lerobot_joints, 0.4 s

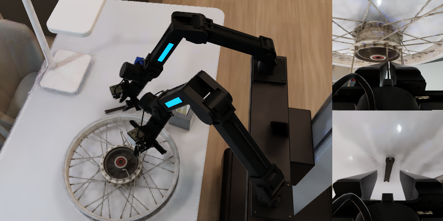R joints 8 157 94 6 -11 -20, 539 -133 17, 48 29 -83, -51 86 0, 40. L joints -34 141 85 -27 -49 -83, 424 124 122, 45 60 -66, -78 62 3, 1. Camera 246 607 1218, 8 -52 -85, -99 -15 0
{"right_j1.pos": 8.2, "right_j2.pos": 156.5, "right_j3.pos": 93.9, "right_j4.pos": 6.4, "right_j5.pos": -10.9, "right_j6.pos": -19.5, "right_grip.pos": 48, "left_j1.pos": -34.0, "left_j2.pos": 141.3, "left_j3.pos": 85.2, "left_j4.pos": -27.5, "left_j5.pos": -48.9, "left_j6.pos": -82.7, "left_grip.pos": 1}

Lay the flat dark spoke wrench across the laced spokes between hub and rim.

{"right_j1.pos": 8.2, "right_j2.pos": 158.0, "right_j3.pos": 94.6, "right_j4.pos": 7.4, "right_j5.pos": -10.6, "right_j6.pos": -19.4, "right_grip.pos": 48, "left_j1.pos": -33.9, "left_j2.pos": 141.3, "left_j3.pos": 85.2, "left_j4.pos": -27.5, "left_j5.pos": -48.6, "left_j6.pos": -82.7, "left_grip.pos": 0}
